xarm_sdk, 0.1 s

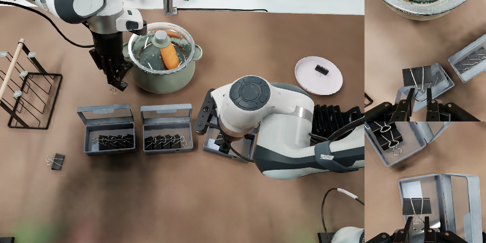R 319 -175 114, 19 -10 -98, 89 -39 21, 21. L 461 167 202, -25 5 -97, -52 -85 9, 21. Camera -8 2 863, 45 -4 -89, -2 -100 4
right.set_servo_cartesian([318.6, -175.0, 114.2, 167.6, 0.7, 66.1])
right.set_gripper_position(198)
left.set_servo_cartesian([460.6, 167.2, 201.7, 174.6, 13.6, -32.9])
left.set_gripper_position(207)

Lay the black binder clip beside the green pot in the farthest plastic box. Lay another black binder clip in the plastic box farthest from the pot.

right.set_servo_cartesian([322.8, -168.3, 112.1, 167.0, 0.4, 71.6])
right.set_gripper_position(0)
left.set_servo_cartesian([460.4, 167.3, 201.6, 174.5, 13.6, -32.7])
left.set_gripper_position(0)
